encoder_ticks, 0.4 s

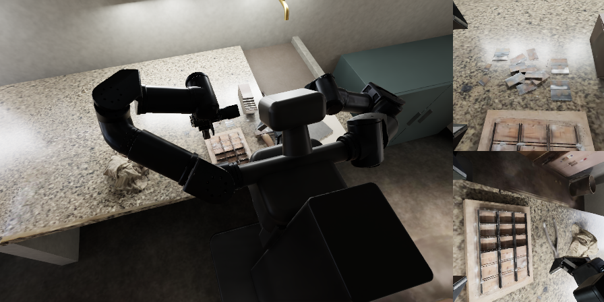R joints -43 -54 41 -154 -81 67 8, 209 -9 102, -4 74 -67, 100 2 -4, 107. L joints -127 50 -116 -144 100 74 30, 369 196 108, 57 2 -82, -82 -2 -57, 106. Camera -270 266 904, 51 -14 -85, -26 -96 0
1557,1430,2509,297,1128,2815,2140,107,607,2621,724,404,3185,2894,2388,106

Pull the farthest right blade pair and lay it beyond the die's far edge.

done
